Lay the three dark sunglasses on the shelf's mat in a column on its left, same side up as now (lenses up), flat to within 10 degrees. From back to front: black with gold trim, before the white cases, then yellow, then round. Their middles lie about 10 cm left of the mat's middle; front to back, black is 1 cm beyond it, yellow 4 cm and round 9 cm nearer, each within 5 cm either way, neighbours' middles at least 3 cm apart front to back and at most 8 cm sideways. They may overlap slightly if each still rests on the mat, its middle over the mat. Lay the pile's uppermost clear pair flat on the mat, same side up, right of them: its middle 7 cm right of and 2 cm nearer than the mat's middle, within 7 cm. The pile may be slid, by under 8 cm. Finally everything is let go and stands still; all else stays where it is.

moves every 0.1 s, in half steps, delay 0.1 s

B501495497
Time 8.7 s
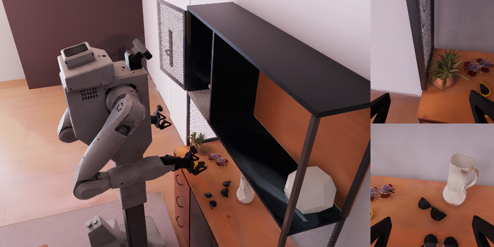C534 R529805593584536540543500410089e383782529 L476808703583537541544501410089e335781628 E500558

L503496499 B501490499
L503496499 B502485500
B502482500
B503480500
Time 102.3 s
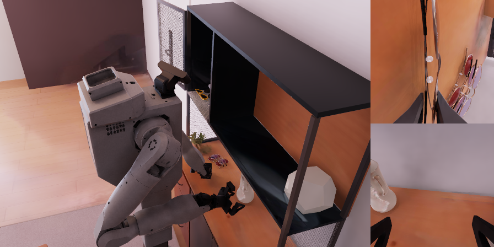C534 R571805525584536540543500410089e425782462 L542875655514564575508423564014e462774660 E517557

L500504503
L499504504
L499504504
L499504504
L499504504
L500504503
L499504504
L499504504
L499504504
L499504504
L499504504
L499504504
L500500506500500500514
L500498508500500500507
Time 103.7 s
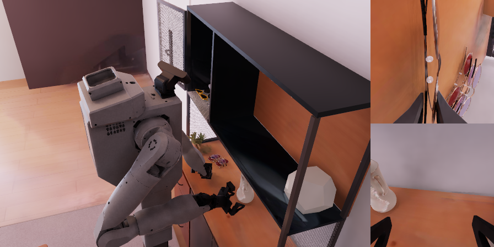C534 R571805525584536540543500410089e425782462 L542876655514564575508423564016e462774660 E517557

L501490514501500501510
L507480519506500500505
L508480518504498498509
L506480514504500498506
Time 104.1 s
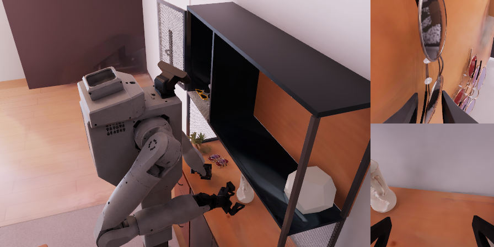C534 R571805525584536540543500410089e425782462 L541877654513566574508425565028e462774660 E517557

L504482501
L505484491
L503486481506500500500
L500488476
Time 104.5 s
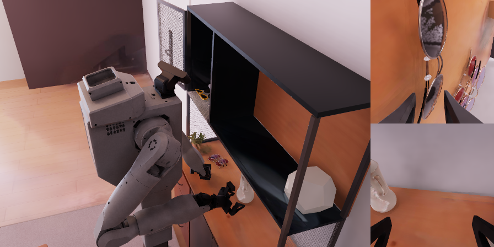C534 R571805525584536540543500410089e425782462 L540876652513566574508425566032e461774660 E517557

L504488469
L507484466
L509458478500502497500
L510432492497502497500
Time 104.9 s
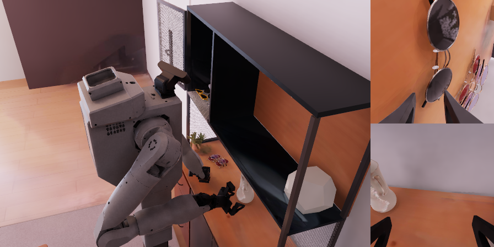C534 R571805525584536540543500410089e425782462 L538875645512567573509426566032e460775659 E517557

L508422518484502499539
L504422552475502501539
L499440569472500501526
L495456571472498501507
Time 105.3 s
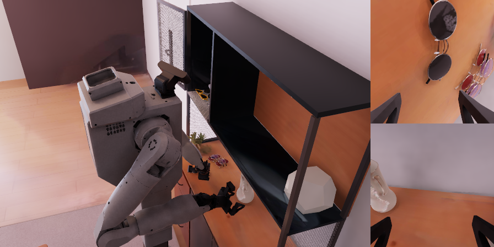C534 R571805525584536540543500410089e425782462 L537866641513580558512440579067e456769666 E517557

L489478557472498504500e476432556
L487484550471498506500e480436549
L487484547472496504500
L490480553472494504500
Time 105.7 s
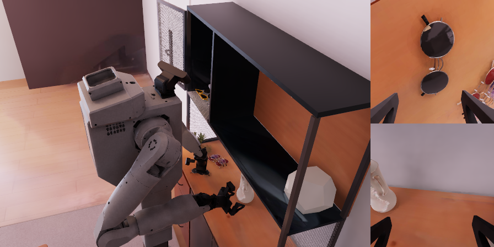C534 R571805525584536540543500410089e425782462 L532865646507594534513465593071e450757677 E517557

L484482553473494506500
L481486551476496505500
L488488546489498503500
L494488543496498502500
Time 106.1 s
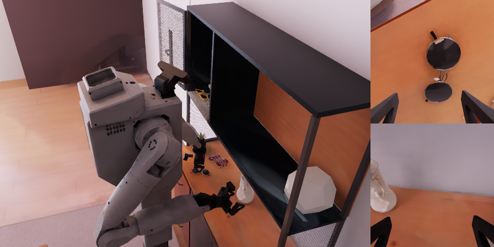C534 R571805525584536540543500410089e425782462 L527864649502599511511489599071e445750681 E517557

L495490533494500500500
L493492529494502500500
L493490532497502500500
L495490536499500499500
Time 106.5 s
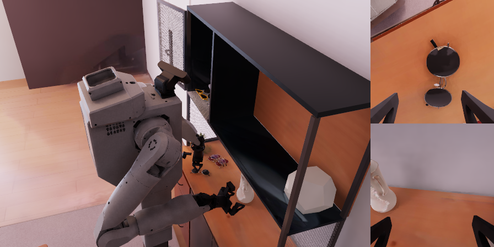C534 R571805525584536540543500410089e425782462 L525864650500600502512498599071e442747683 E517557

L496490534499500499500
L497492533500500500500
L503492530
L508492526506500497500
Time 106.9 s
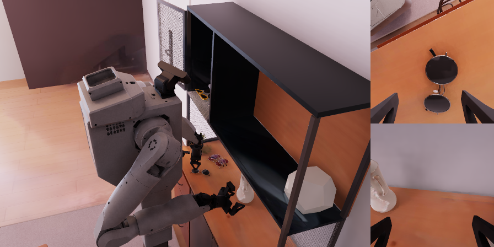C534 R571805525584536540543500410089e425782462 L522864651499600497512504599071e440745684 E517557

L511492523506500497500
L510492522507500498500
L510492525507500498500
L510492522507500498500
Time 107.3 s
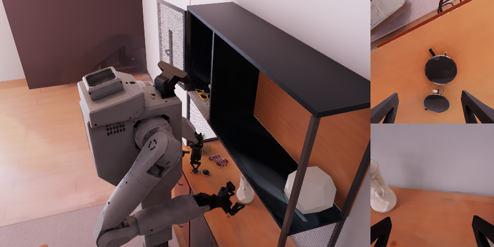C534 R571805525584536540543500410089e425782462 L522864652499600496512504599071e440745684 E517557

L508492518
L503496511
L502498504
hold
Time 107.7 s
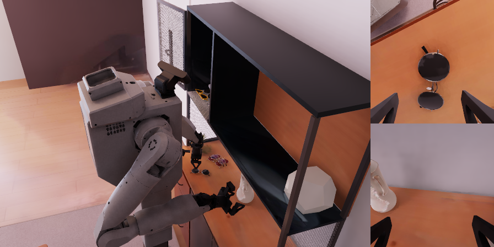C534 R571805525584536540543500410089e425782462 L523863654500600498512502599071e440744685 E517557

hold
L496518504500508500500
L492538509500514500500
L492552506501512501500
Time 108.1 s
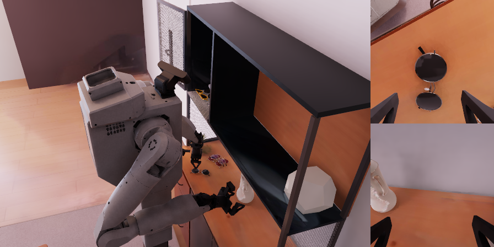C534 R571805525584536540543500410089e425782462 L522864656500600499515500599071e440745684 E517557

L501554496500506500500
L505550486e510540480
L503546484e505540480
L489540482
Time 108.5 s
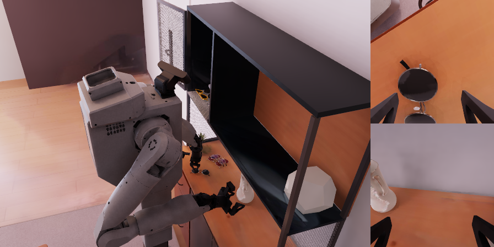C534 R571805525584536540543500410089e425782462 L523873658501600501519499598071e443748683 E517557

L488534486
L498516490497502500495
L501508490497502500495
L501504490499500501492
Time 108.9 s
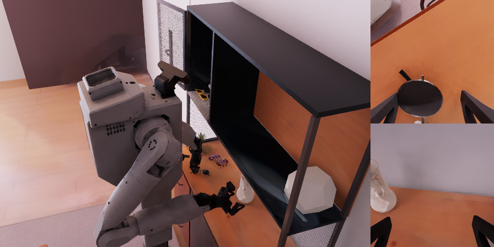C534 R571805525584536540543500410089e425782462 L522878658500600500519500598068e443751681 E517557

L500504492500500500492
L501504490500502500492
L500502492500502500492
L501502493497500500492
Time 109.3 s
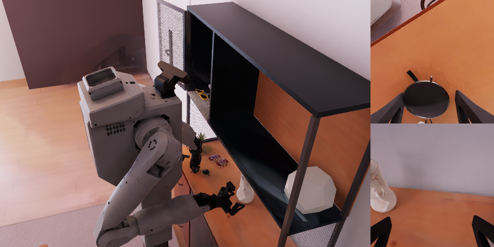C534 R571805525584536540543500410089e425782462 L522878658500600500519500598055e443752681 E517557

L500502494497500500492
L500502497500500500492
L499500499500500500492
L499500499500500500495
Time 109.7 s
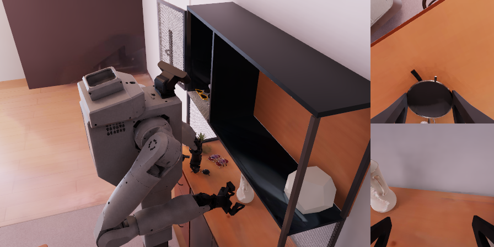C534 R571805525584536540543500410089e425782462 L522878657500600500519500598048e443752681 E517557

L499502499500500500495
L499484499500500500506
L500466500
L499444501
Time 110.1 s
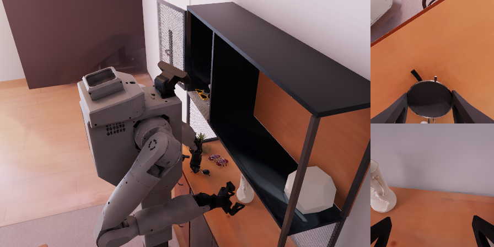C534 R571805525584536540543500410089e425782462 L522877656500600500520500598048e443751681 E517557

L498430514
L507446522
L508474518
L502494510
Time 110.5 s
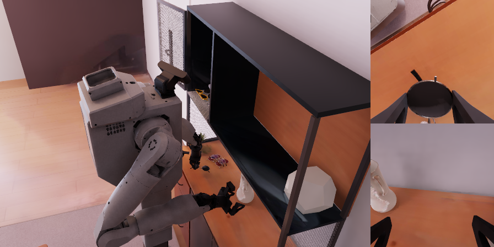C534 R571805525584536540543500410089e425782462 L522867656500600499520501598048e440747683 E517557

hold
hold
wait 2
L491476510498488496500
L483452519497478489500
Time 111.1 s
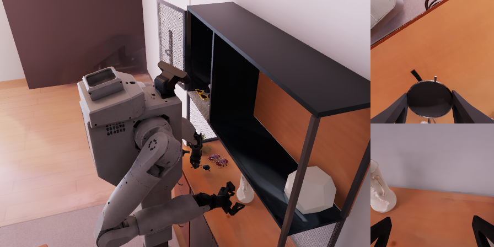C534 R571805525584536540543500410089e425782462 L522867656500600499519501598048e438746684 E517557

L471428533498468490500
L461420546500464494500
L465414539499464499500
L468412533500466500500
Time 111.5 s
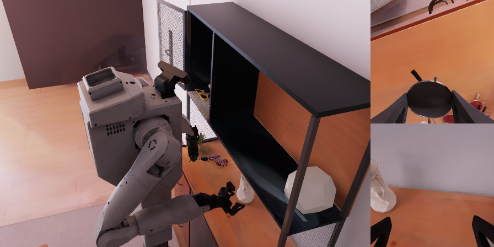C534 R571805525584536540543500410089e425782462 L517853661505600498497502600048e428738687 E517557

L472410528500468500500
L473410530500466500500
L475410534500464500500
L479406538501464499500
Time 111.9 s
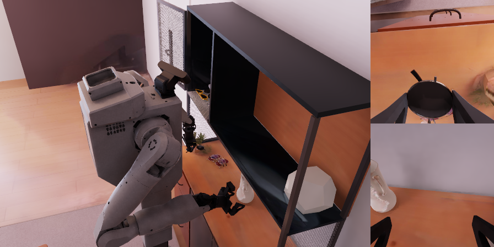C534 R571805525584536540543500410089e425782462 L511837666504600498473503596048e418728689 E517557

L481406534501462499500
L480408531500462497500
L482412529500462497500
L482414529503460497500
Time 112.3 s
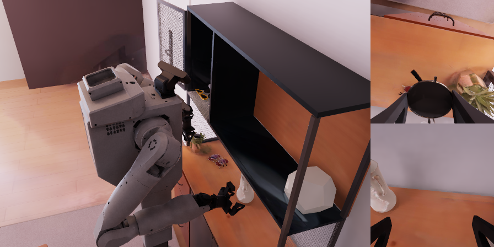C534 R571805525584536540543500410089e425782462 L508820671504600498449504586048e409718689 E517557

L483418528503460497500
L484420523500462497500
L484422523501462496500
L484422523503462497500
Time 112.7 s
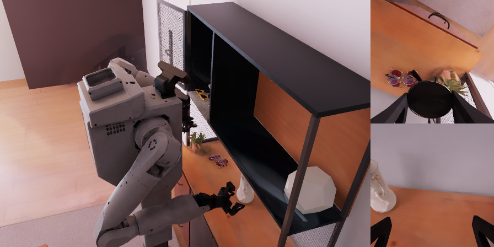C534 R571805525584536540543500410089e425782462 L504805674506600499427504569048e401709688 E517557

L484424521503462497500
L485424519503460497500
L485424519503460494500
L487424521503462494500
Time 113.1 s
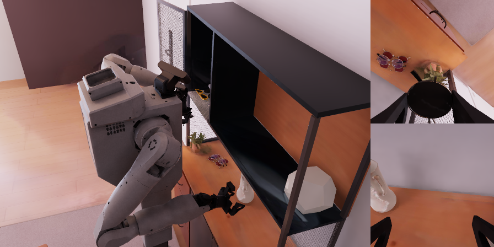C534 R571805525584536540543500410089e425782462 L501790677507600502411505546048e395702686 E517557

L488424522503462494500
L493424520503460494500
L497426519502462491500
L503428521501462490500e478466486
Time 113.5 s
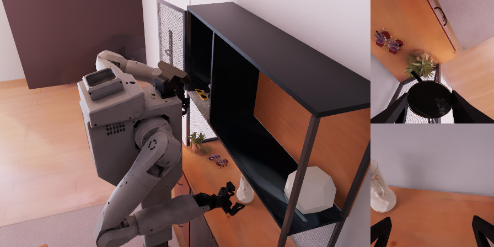C534 R571805525584536540543500410089e425782462 L499776681509599504403508521048e389696683 E517557

L511428523499462489500e485472489
L514434526498460490500
L527436530493462496500
L551422536494464497500
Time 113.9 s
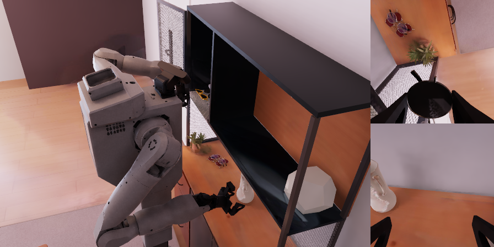C534 R571805525584536540543500410089e425782462 L501763684514599505401514494048e388693682 E517557

L573422541494472503500
L575440527492482512500
L559472515492490512500
L544490508495496506500
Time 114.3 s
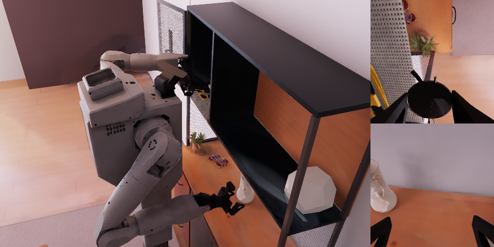C534 R571805525584536540543500410089e425782462 L511749692507600503403508476048e397699687 E517557

L526500507497498506500
L515500508497496506500
L517500508499496504500
L520500507499498504500
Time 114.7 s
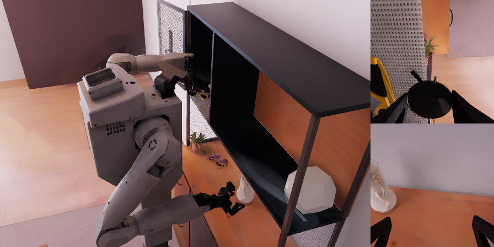C534 R571805525584536540543500410089e425782462 L515750693502600500404502474048e406704690 E517557

L519498503
L514496502
L506496503
L502494504
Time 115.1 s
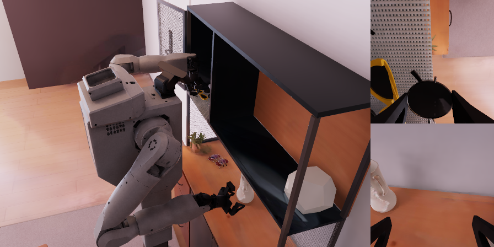C534 R571805525584536540543500410089e425782462 L517750693500600499404500473048e409706691 E517557

L503496503
L501496501
hold
hold
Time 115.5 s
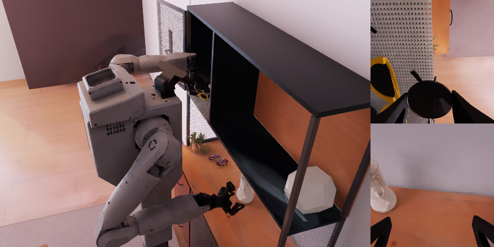C534 R571805525584536540543500410089e425782462 L518750694501600500404501473048e410706691 E517557

hold
L501518501
L503536500499498501500
L501532499
L500534497
L504530498
L503530500
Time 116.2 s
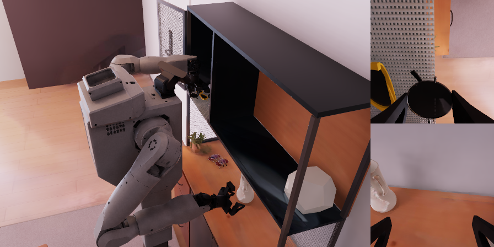C534 R571805525584536540543500410089e425782462 L518754694500600500404500472048e410707691 E517557

L501522499
L504518498
L510514501
L514514502
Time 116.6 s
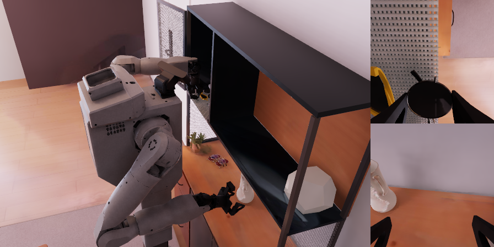C534 R571805525584536540543500410089e425782462 L519757694500600500404500472048e411708691 E517557

L510512501
L510510501
L511510502
L508508500500500500514
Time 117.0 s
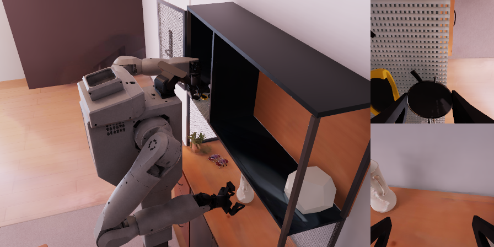C534 R571805525584536540543500410089e425782462 L521758695501600500404500472048e413709691 E517557

L504506498500502500512
L499504499500500500508
L500504500
L500504500
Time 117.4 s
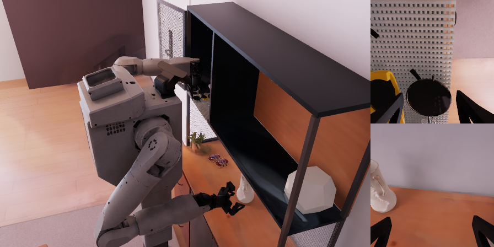C534 R571805525584536540543500410089e425782462 L522759695500600500404500472059e414710692 E517557

L500504500
L500504500
L500504500
L499504499
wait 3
L499480499
L496458499
L473426491
L451406486
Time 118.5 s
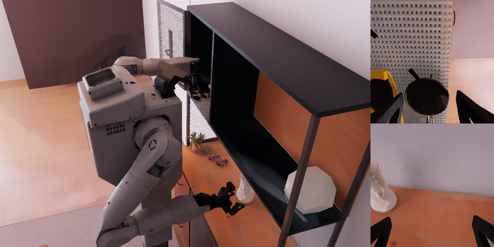C534 R571805525584536540543500410089e425782462 L521757694500600499404499472059e412709691 E517557

L434418486501500499531
L430446488503498500531
L433470485501500501519
L442482483
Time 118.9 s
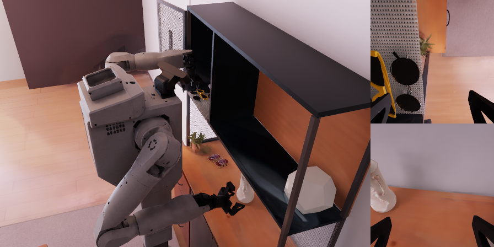C534 R571805525584536540543500410089e425782462 L511743691501600500404501472088e403701689 E517557

L451484488
L470488495
L476490494
L477492493
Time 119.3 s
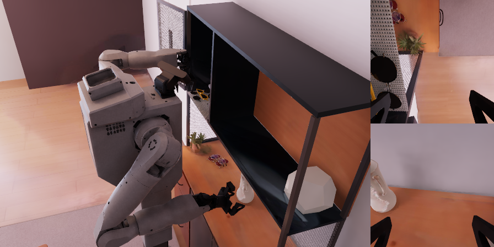C534 R571805525584536540543500410089e425782462 L503742689501600501404501472089e395696686 E517557

L475492491e477470487
L476490497e477466487
L476496497e479468487
L471504493
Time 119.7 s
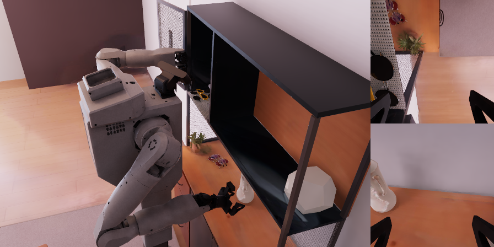C534 R571805525584536540543500410089e425782462 L500741688502600501404502472089e391693684 E517557

L477500493
L483494495
L490492496
L493494499e496486496
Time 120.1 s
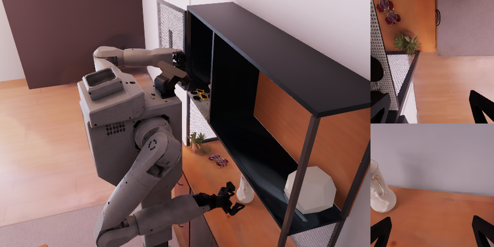C534 R571805525584536540543500410089e425782462 L497741687501600501404501472089e388690682 E517557

L497494497e499488499
L494498497
L496496499
L497492500
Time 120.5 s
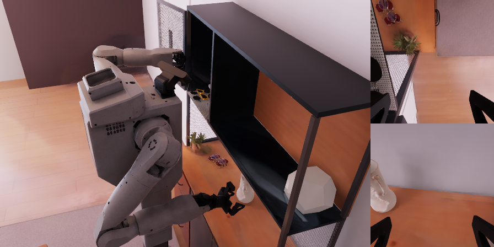C534 R571805525584536540543500410089e425782462 L497741687501600500404501472089e388688682 E517557

L499494499
L499496499
hold
hold
hold
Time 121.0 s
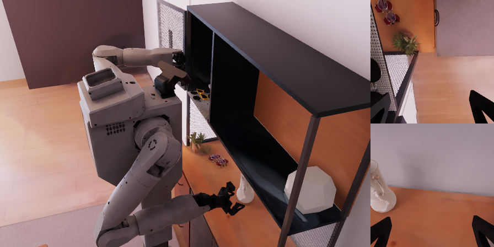C534 R571805525584536540543500410089e425782462 L496741687500600500404500472089e388688682 E517557

hold
hold
hold
hold
